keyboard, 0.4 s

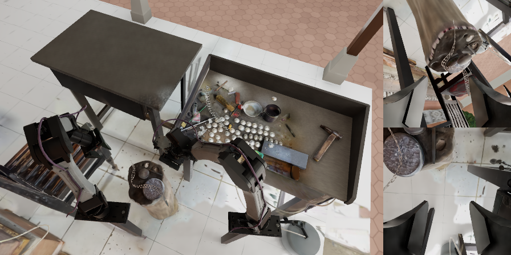R -63 964 406, -52 83 18, 33 0 94, 59. L -400 971 451, 39 91 15, 76 -41 50, 60. Camera 969, 2 85 52, 100 -3 0

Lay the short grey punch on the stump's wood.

R> d1 r1
